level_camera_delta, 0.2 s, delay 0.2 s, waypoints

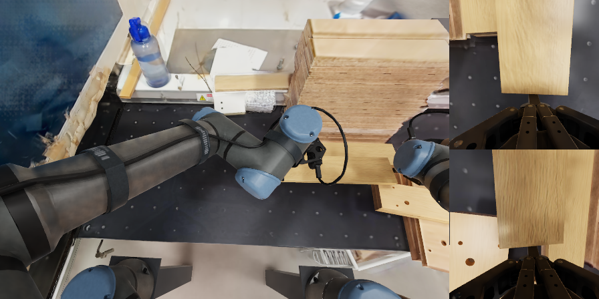R 546 614 261, -4 99 16, 4 -16 99, 0. L 153 616 275, 5 99 15, -3 15 -99, 0. Camera 742, -1 87 49, 100 1 0

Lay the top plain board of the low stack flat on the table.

R476500481498499500499 L482498480499500499500
